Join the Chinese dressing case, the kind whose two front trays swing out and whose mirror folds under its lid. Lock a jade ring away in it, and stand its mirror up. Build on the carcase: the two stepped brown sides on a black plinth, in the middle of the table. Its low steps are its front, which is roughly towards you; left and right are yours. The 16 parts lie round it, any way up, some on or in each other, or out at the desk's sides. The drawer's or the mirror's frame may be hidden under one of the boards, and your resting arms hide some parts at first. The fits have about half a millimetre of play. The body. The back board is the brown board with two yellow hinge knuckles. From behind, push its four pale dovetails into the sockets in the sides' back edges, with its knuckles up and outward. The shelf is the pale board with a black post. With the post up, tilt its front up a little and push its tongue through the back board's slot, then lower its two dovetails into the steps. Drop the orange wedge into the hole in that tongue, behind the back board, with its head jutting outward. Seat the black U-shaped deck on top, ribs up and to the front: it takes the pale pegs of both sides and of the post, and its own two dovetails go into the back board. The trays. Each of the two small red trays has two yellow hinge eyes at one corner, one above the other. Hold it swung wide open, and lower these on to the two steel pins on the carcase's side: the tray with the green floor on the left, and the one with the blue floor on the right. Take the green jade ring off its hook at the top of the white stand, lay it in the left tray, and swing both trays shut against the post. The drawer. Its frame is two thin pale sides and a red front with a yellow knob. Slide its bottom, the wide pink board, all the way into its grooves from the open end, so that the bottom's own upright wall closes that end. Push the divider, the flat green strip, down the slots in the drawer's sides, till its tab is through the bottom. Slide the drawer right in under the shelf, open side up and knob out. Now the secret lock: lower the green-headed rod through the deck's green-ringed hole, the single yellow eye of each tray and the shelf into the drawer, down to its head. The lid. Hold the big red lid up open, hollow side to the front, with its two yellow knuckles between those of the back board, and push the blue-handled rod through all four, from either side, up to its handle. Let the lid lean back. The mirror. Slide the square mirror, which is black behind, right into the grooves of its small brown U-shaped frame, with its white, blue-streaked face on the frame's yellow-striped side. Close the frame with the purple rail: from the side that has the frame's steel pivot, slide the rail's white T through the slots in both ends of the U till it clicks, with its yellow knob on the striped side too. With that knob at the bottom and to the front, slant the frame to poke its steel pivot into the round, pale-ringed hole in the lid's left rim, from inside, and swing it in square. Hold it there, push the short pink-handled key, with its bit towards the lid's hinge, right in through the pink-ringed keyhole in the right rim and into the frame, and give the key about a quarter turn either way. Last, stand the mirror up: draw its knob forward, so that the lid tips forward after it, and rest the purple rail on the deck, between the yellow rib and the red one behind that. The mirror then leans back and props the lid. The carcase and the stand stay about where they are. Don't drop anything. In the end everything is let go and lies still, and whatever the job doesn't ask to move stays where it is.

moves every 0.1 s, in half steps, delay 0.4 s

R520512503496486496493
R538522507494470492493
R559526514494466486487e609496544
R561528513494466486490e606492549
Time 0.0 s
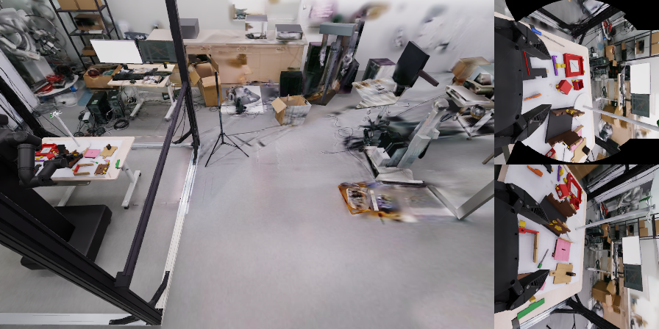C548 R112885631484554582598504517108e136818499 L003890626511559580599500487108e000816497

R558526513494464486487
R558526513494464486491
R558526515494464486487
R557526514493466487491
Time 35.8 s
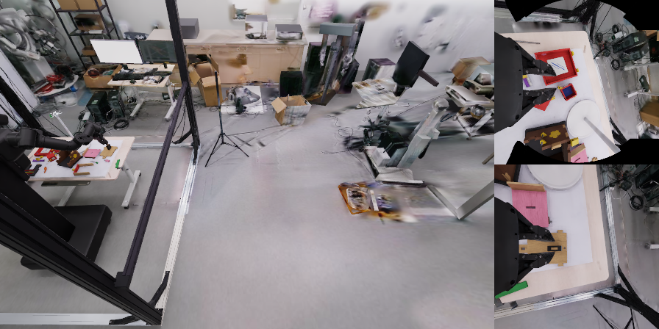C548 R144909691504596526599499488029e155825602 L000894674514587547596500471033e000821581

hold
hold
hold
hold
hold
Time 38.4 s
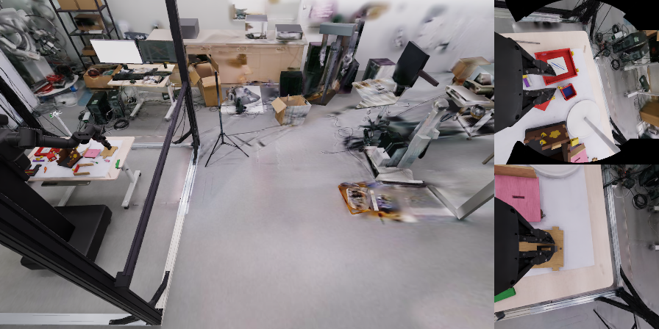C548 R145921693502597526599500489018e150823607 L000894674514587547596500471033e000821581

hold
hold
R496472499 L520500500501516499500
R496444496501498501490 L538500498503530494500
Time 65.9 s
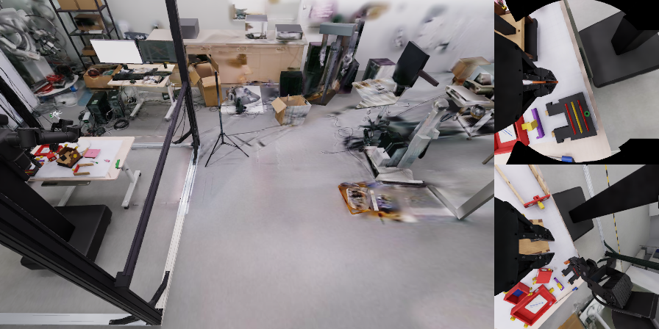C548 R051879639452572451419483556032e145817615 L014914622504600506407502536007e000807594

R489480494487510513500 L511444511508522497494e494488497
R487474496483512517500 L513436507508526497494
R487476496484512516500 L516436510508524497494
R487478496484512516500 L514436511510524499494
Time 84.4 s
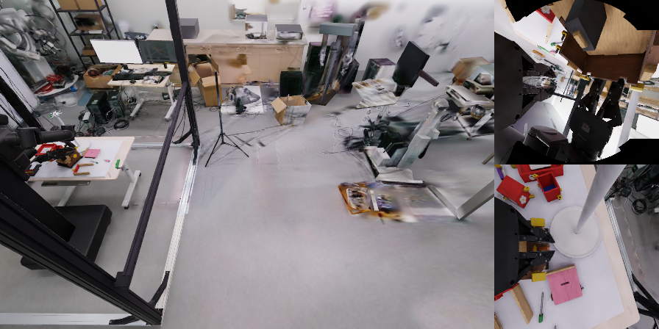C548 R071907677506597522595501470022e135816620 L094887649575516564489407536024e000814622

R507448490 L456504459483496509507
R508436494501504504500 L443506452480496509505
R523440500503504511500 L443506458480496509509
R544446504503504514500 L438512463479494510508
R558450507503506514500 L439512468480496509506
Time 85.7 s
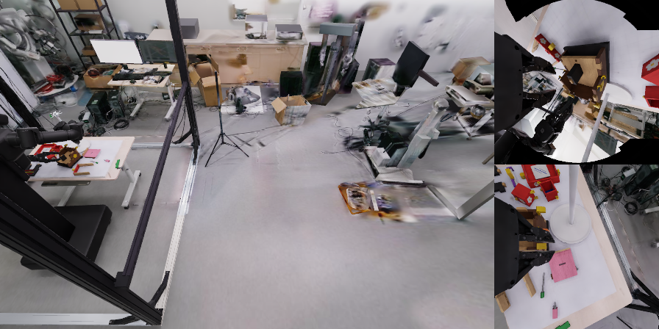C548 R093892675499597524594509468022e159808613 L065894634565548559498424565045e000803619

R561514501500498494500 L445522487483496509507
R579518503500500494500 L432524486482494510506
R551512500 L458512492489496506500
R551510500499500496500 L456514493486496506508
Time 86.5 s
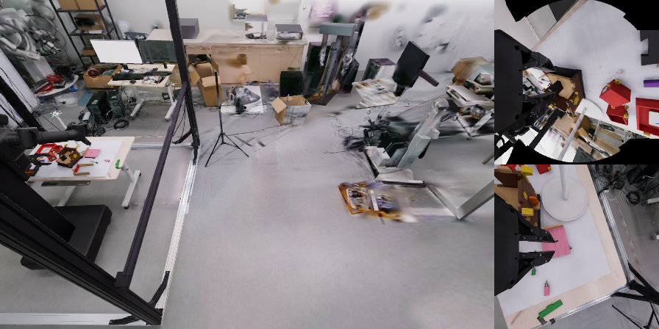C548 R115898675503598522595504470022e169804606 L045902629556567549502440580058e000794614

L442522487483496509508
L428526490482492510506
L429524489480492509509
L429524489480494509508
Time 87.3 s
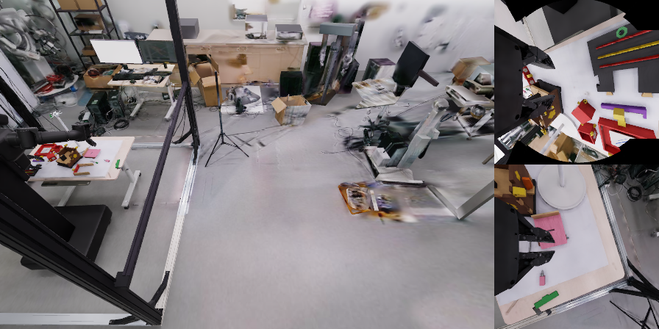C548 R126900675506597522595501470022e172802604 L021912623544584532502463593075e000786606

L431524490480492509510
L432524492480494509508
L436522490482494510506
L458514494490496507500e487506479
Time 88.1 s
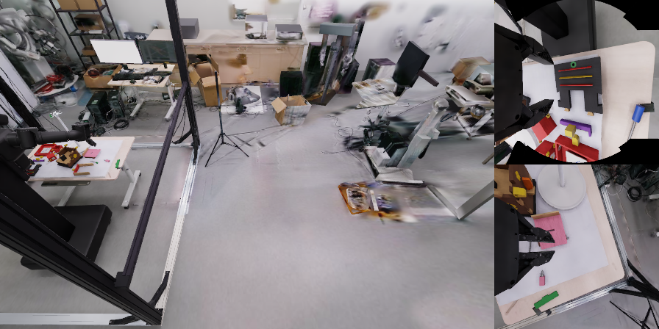C548 R126900675506597522595501470022e172802604 L000921618531595511499489599091e000783599

L479508496494498503500
L482508493494498503500
L484506493e493508484
L486506494496498501500e491508483
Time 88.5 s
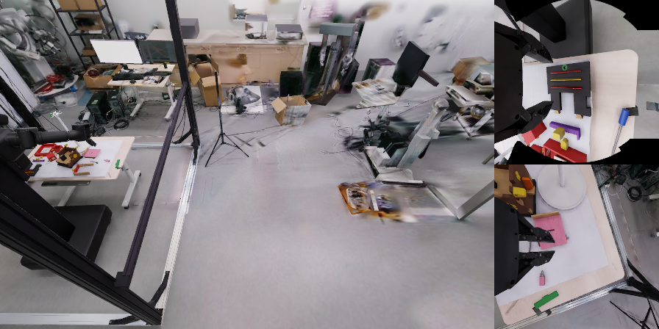C548 R126900675506597522595501470022e172802604 L000923616528596506497495600098e000784596

L484506496494498503500
L487506496
L492504497
hold
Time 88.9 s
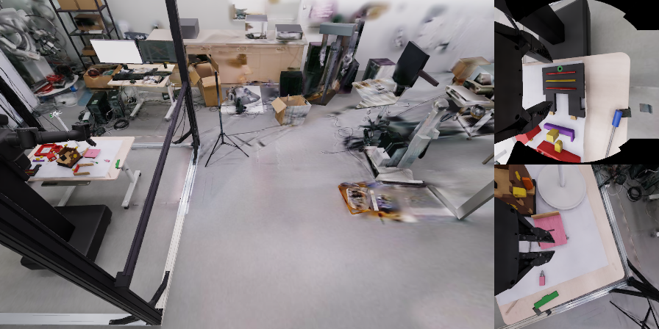C548 R126900675506597522595501470022e172802604 L000924615527596503496498600098e000784595

hold
hold
hold
hold
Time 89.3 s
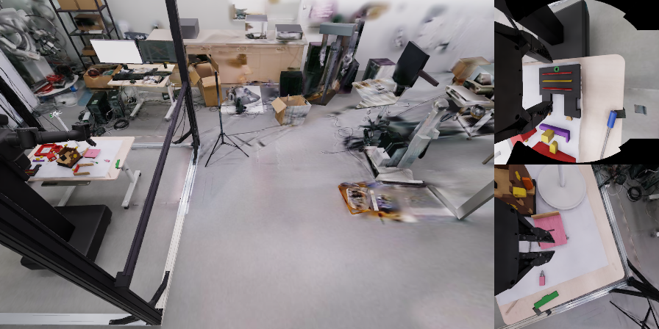C548 R126900675506597522595501470022e172802604 L000925615526597502496499600098e000785595

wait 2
L503510497499498501500
L504518493
L508518494
L507516496
L507512499
L506510500
L506512503
L506514503
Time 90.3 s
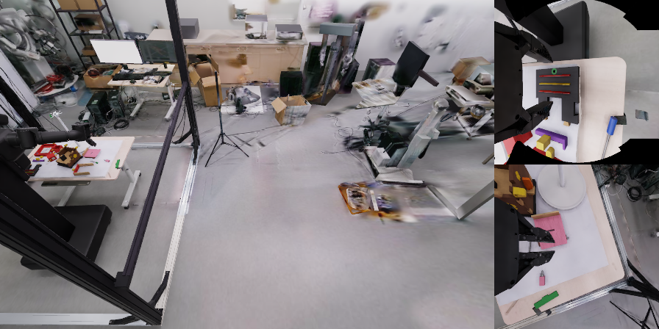C548 R126900675506597522595501470022e172802604 L000929613525597501495500600098e000787597

L506510503
L504504501499500499460
L504500504499500499460
L503500503500500500460
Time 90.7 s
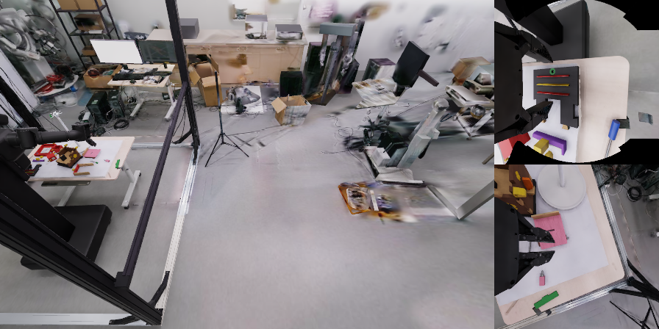C548 R126900675506597522595501470022e172802604 L000931613525597501495500600098e000789598

L500500500500500500460
L500500500500500500460
L500500503500500500460
hold
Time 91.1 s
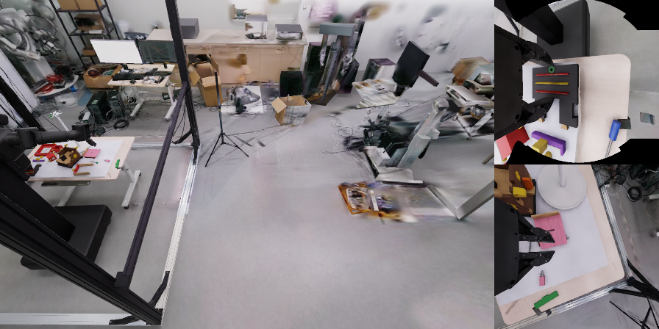C548 R126900675506597522595501470022e172802604 L000931613525597501495500600081e000789598

R487506487500486506500 L504470504
R476514476500472511500 L507440504
R482516470500472511500 L531432517501504499490
R486512475499476510500 L548442525504506499490
R486512477499478510500 L557448525504508499490
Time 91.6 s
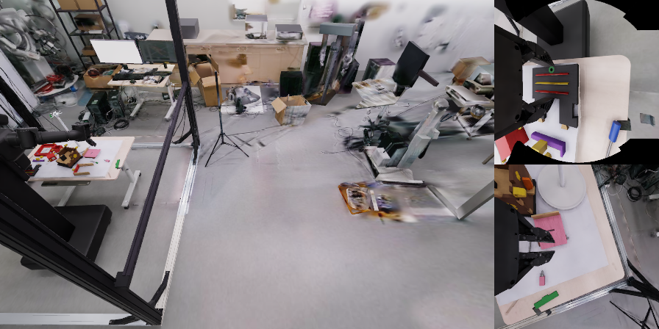C548 R124900675503597523596503474022e172802604 L000930613525597500495501600081e000788597

R486510480499478510500 L559448525501508499490
R490510482499480507500 L559448528501508499490
R489510483500480508500 L561450530501508499490
R493508487500488506500 L541466518
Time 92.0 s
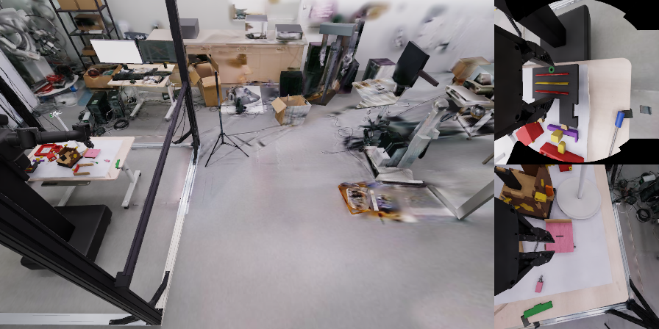C548 R119903670490597522599512494022e174801602 L000918615525597500498501600081e000782597

R496508484499488504500 L542466520501506499490e509492514
R487510482499482507500 L550458518500506500490
R489512480500480508500 L564450524501508499490
R494508489500488506500 L542466517503508500490
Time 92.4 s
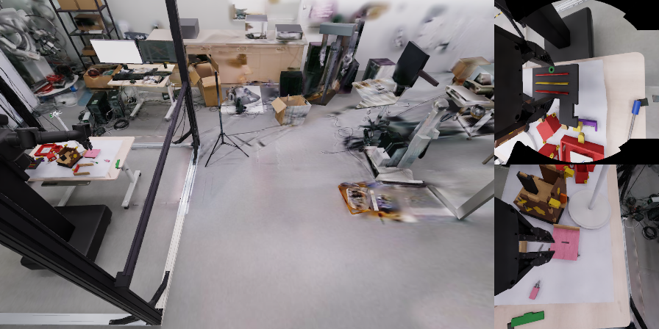C548 R116905667481596520598518507022e175800602 L003910620526597499502500600081e000778601

R494508486499488504500 L542470520503508500490
R487510482500480508500 L552466521501508499490
R484512479499478510500 L568458528503510497490
R484512479499478510500 L568466528501508499490
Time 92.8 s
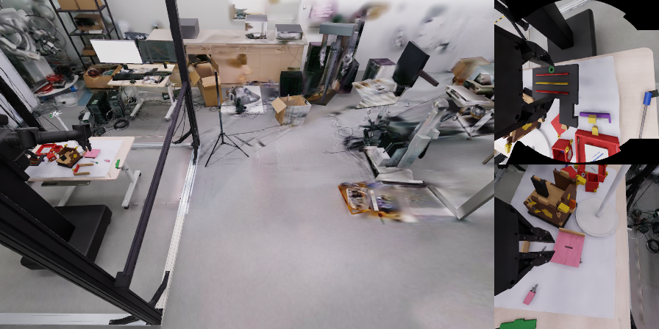C548 R113906663474595517595523519022e175800601 L012902623525597498506501600081e000775606

R483512480499478510500e496512499 L571472528503510500490
R484512479499480510500e496512499 L568478528503510500490
R482512479499480510500 L569488527501510499490
R482512479500478508500 L571494528500510500490
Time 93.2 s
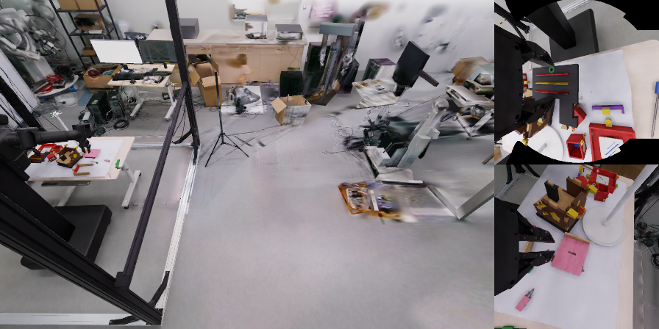C548 R110908660465593512590530533023e175801601 L023896626526597496511501599081e000773612

R483514477500478508500 L572496527500510500490
R490508487500488506500 L545496517
R491508489500488506500 L544502515500506500490
R486508486500482508500 L557508520500506500490
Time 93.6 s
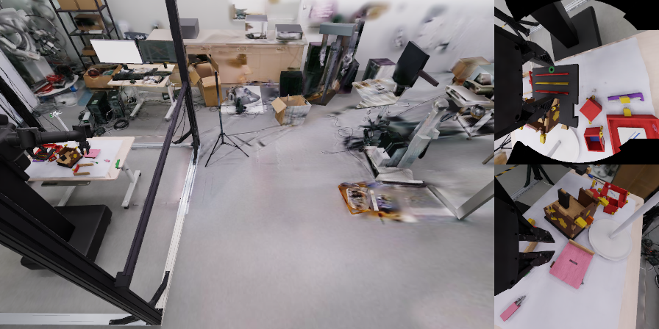C548 R106910655457590505581536547023e174802602 L036893632525597495517501598081e000773620

R484510482499482507500 L572506524501508499490e558524527
R490508487500488506500 L550504515500506500490
R490506490500490506500 L541504513500506500490
R493508490499490504500 L538504515
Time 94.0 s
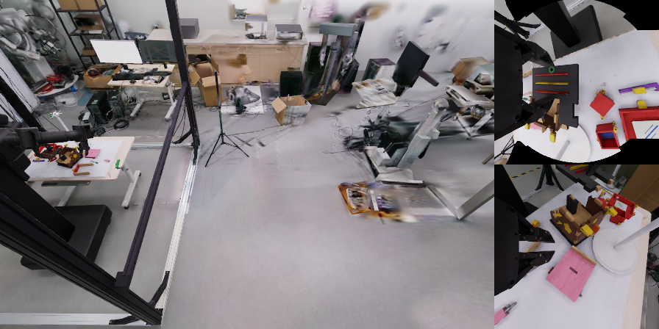C548 R103912652451587499572540556023e173803602 L046894636525597494522500598081e000775626

R491508489499490504500 L540502514501504499490
R493504493500492503500 L533502510501504499490
R496504493500494503500 L525502506
R496502496500494503500 L521500507500504500490
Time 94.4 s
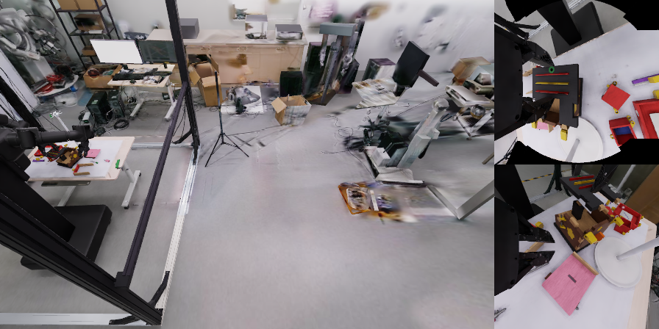C548 R101913650448585494565544562023e172803603 L055895639524597493525500597081e000777630

R499504496 L520500506
R497504497500496503500 L520500506
R497504497 L518500504
R499504496500496503500 L518500504500504500490
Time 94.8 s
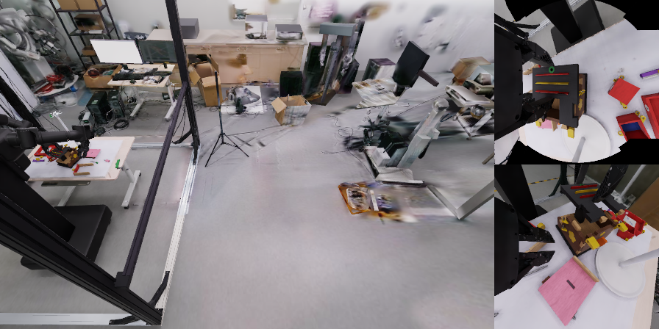C548 R099914648447584491560545566023e171804604 L060896641524597493528500596081e000779631

R499502496 L513498501e503514500
R500502497 L508498500e496514499
L504498499
hold
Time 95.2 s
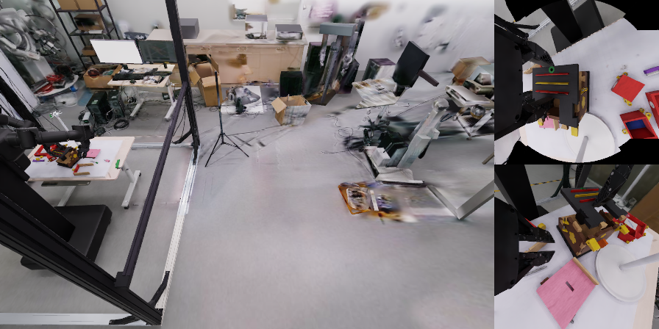C548 R099914648445583490558546567023e171804604 L062896642524597492529500596081e000780632

hold
hold
L503504500503500497490
L504512499504498496490
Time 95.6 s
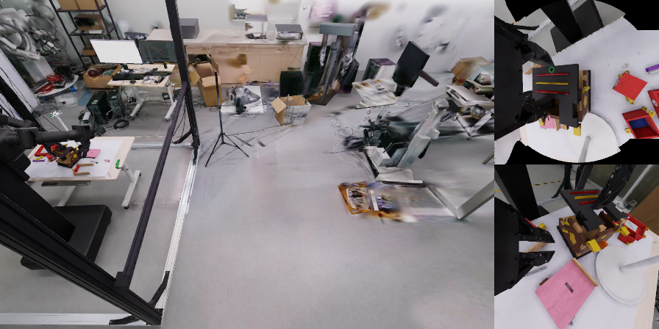C548 R099914648445583490557546568023e171804604 L063896642524597492530500596081e000781632

L504514496501498496490
L503514494501500496490
L501514499503500494490
L501516496
L501510496
L501504499e494510497
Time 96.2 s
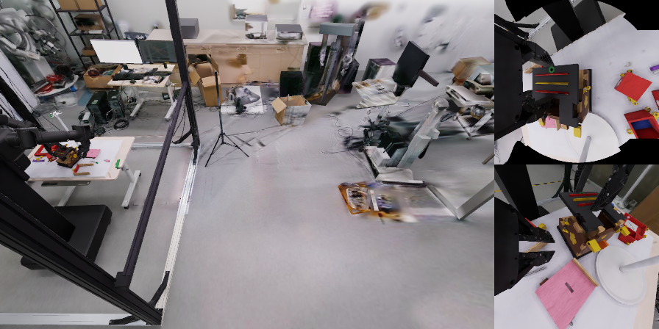C548 R099914648445583490557546568023e171804604 L064898642527596495529497596081e000783631

Le494508497
hold
hold
hold
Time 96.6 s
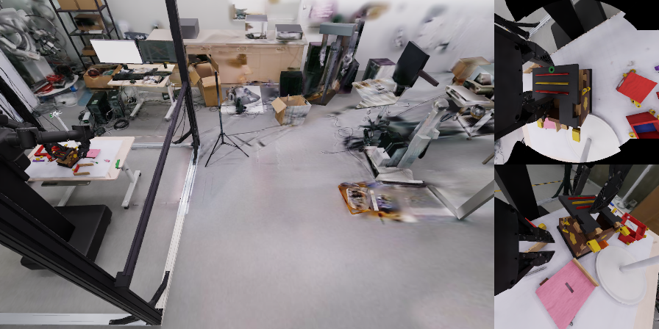C548 R099914648445583490557546568023e171804604 L064900642528596495529496596081e000785631

hold
L500504500501500499490
L500510500
L499508499
L497504500
L497502503501498504490
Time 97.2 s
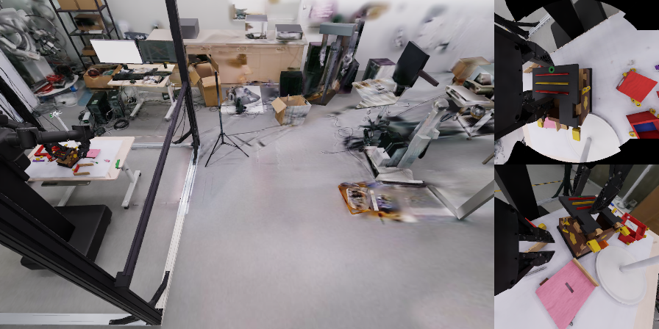C548 R099914648445583490557546568023e171804604 L064901642529596496529496596081e000786630

L497504503503498508490
L501504501
L503502500
L503502500497500500490
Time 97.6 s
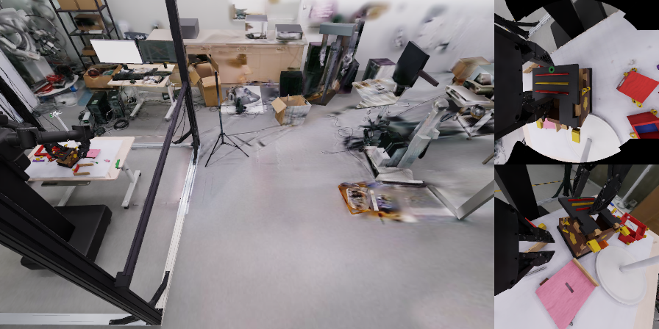C548 R099914648445583490557546568023e171804604 L064902641527596496528496596081e000787630

L503502500494500500490
L501502501493500501490
hold
Le499512499
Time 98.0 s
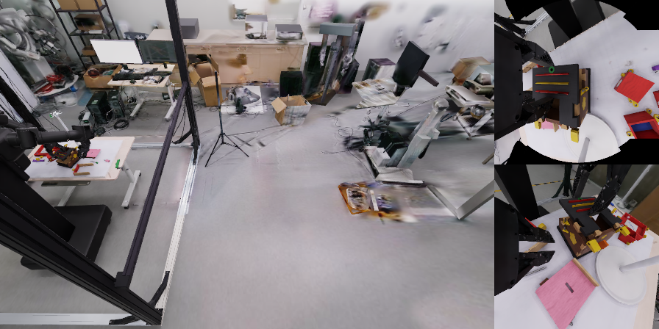C548 R099914648445583490557546568023e171804604 L064902641526597496528496596081e000787631

Le497512497
hold
hold
hold
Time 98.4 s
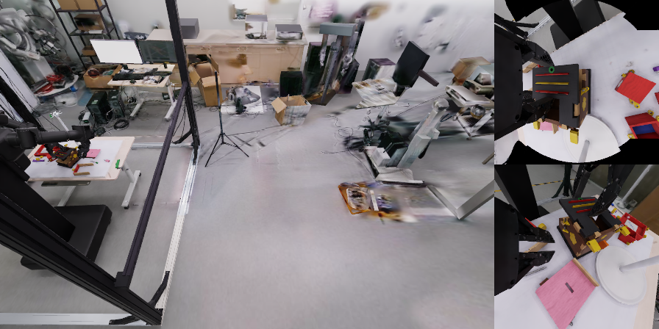C548 R099914648445583490557546568023e171804604 L064902642525597493529499596081e000787631

L500504500
L500506500
L500508500
L500508500
L500506500
L500506500
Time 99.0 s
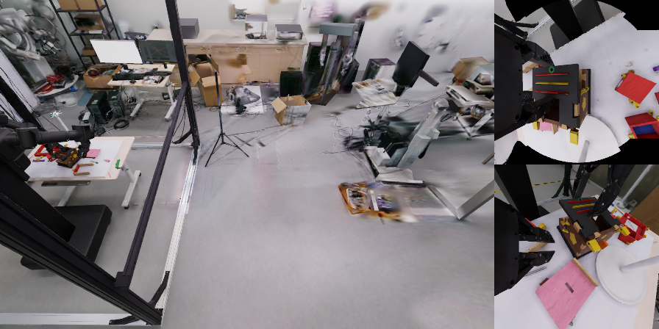C548 R099914648445583490557546568023e171804604 L064903642525597493528499596081e000788631

L500504500
hold
hold
hold
